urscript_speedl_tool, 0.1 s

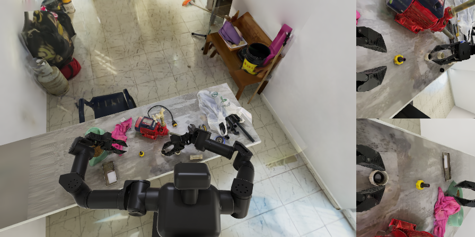R -110 1303 448, -75 64 -16, -22 -1 98, 34. L -369 1235 443, 71 71 -3, -3 0 -100, 32. Camera 1337, -1 88 48, 100 1 0

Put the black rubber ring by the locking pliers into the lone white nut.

speedl(in_tool([0.082, -0.052, -0.178, -0.08, -0.08, 0.15]), a=5) # right
rq_move(163) # right
speedl(in_tool([0.000, 0.000, 0.000, 0.00, 0.00, 0.00]), a=5) # left
rq_move(168) # left
